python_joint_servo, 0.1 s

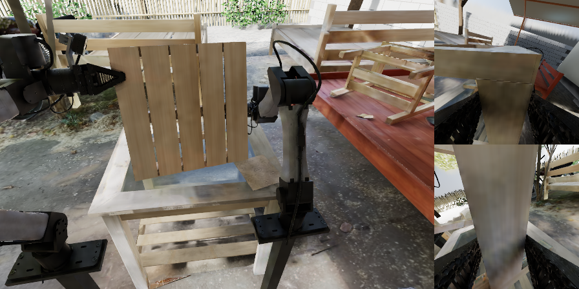R joints -4 120 64 43 -73 4, 470 -177 149, 36 93 -8, 88 -37 -29, 63. L joints -10 58 57 -5 65 -11, 237 110 387, 25 -97 -5, -93 -25 28, 67. Camera -345 -37 581, 79 -14 -59, -17 -99 0
right.servo_j([-0.066, 2.098, 1.116, 0.744, -1.266, 0.069])
right.gripper.move(0.063)
left.servo_j([-0.182, 1.012, 0.997, -0.087, 1.126, -0.196])
left.gripper.move(0.067)

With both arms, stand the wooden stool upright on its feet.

right.servo_j([-0.079, 1.856, 1.106, 0.320, -1.317, -0.034])
right.gripper.move(0.022)
left.servo_j([-0.179, 1.056, 1.271, -0.248, 1.129, -0.330])
left.gripper.move(0.026)
